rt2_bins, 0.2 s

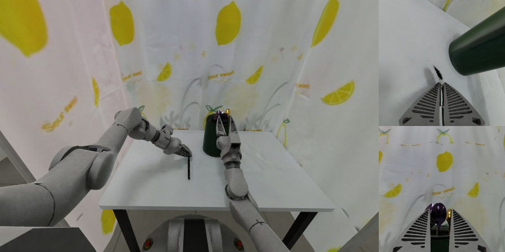R 438 -152 242, 92 -1 40, -1 -100 0, 46. L 409 22 31, 29 -65 -71, -19 -76 62, 5. Base. Camera -238 25 591, 86 0 -50, 0 -100 0

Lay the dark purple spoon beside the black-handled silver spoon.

0 128 128 129 128 128 128 154 128 128 128 128 128 128 251 128 128 128
